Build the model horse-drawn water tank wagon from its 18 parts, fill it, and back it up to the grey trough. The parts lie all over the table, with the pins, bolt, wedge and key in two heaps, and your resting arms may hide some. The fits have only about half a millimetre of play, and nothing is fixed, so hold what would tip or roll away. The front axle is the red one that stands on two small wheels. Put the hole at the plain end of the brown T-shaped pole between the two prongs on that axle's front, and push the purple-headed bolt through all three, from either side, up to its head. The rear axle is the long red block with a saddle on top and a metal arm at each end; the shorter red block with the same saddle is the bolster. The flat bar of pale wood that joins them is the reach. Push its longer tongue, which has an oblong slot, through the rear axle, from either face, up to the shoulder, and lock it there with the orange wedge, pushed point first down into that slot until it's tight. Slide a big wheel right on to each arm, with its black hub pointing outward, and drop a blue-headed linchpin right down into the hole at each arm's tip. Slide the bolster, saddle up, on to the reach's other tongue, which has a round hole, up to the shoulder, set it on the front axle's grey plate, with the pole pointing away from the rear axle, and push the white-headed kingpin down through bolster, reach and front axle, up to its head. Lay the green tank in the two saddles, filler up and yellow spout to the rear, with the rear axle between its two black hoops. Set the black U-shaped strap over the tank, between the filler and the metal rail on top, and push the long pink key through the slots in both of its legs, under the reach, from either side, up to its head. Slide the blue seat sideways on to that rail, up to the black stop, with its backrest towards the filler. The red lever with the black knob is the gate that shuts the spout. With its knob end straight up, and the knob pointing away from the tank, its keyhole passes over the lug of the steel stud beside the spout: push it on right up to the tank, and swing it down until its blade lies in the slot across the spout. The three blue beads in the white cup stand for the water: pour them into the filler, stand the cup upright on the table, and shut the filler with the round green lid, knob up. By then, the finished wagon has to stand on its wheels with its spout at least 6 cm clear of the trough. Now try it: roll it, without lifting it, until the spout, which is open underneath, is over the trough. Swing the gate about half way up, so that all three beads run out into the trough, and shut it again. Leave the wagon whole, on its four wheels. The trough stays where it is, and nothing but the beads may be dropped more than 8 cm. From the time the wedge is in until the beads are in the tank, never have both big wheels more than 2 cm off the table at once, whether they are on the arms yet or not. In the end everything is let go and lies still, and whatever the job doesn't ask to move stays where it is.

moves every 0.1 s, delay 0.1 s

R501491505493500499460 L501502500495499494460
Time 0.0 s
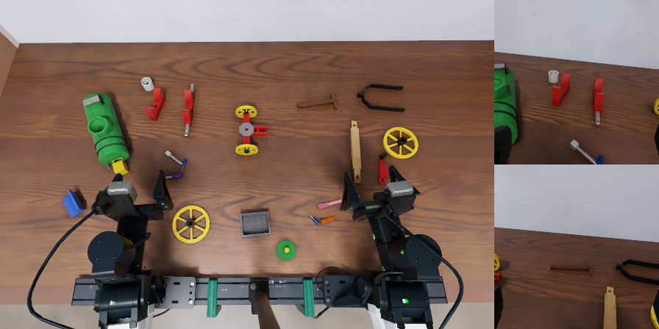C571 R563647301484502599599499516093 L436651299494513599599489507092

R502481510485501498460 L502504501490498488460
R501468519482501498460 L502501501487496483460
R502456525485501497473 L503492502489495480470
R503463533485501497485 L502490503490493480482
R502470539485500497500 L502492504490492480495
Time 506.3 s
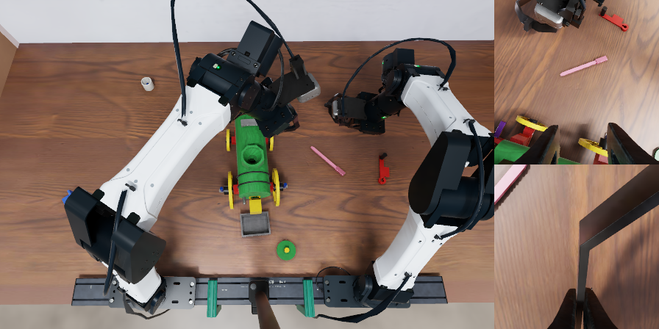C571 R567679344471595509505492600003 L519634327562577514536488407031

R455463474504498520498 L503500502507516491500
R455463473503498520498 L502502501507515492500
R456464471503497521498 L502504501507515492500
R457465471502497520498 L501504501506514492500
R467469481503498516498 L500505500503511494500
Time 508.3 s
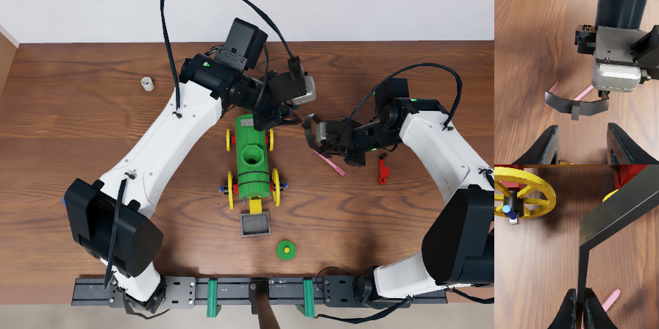C571 R543666320436577504503498600003 L522633330576565507509501400031

R489482497503499505498
R490482497503499505498
R492485498503500504498
R495490499502500503498
R497496498
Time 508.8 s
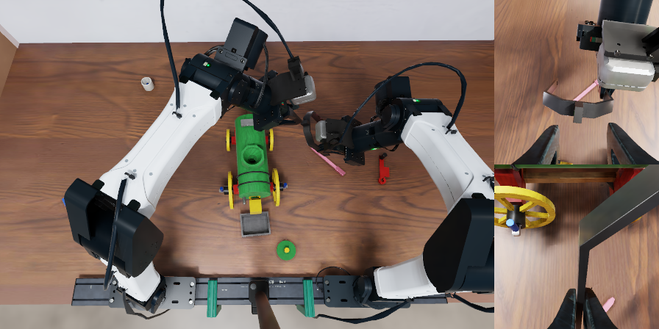C571 R541662320433574506502494600003 L522633330576565507509501400031

hold
hold
hold
hold
L506508500503504501500
L511514499506508501500
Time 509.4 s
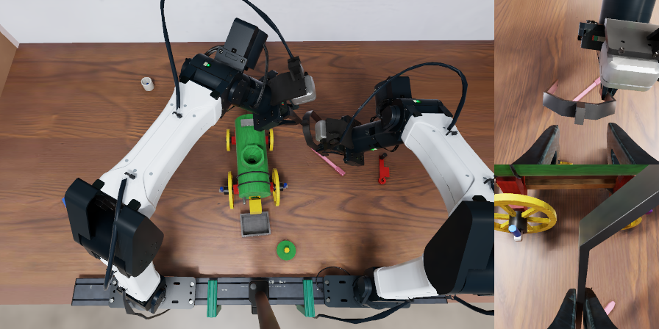C571 R541662319432573506502495600003 L522633330576565507509501400031

L513515499507509501500
L513514498507508501500
L513510497506507500500
L513509496505506500500
L511507496504505500500
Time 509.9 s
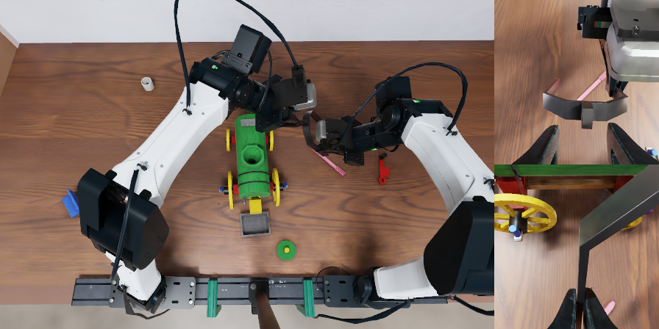C571 R541662319432573506502494600003 L524639331575566506501507400031

L510506496503503500500
L510506497503503500500
L510506497
L510506497
L510506497
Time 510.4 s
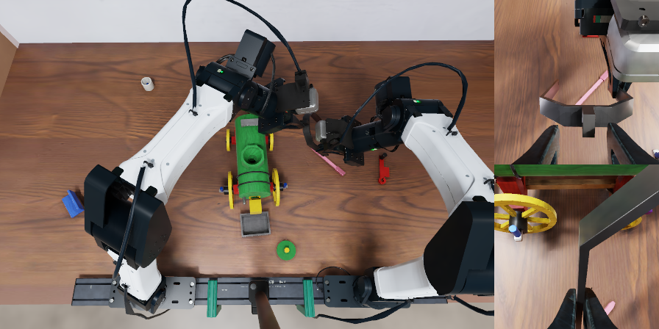C571 R541662319432573506502494600003 L526642332575566505500508400031

L509504497
L508503496
L508501496
L508501496
L508500496
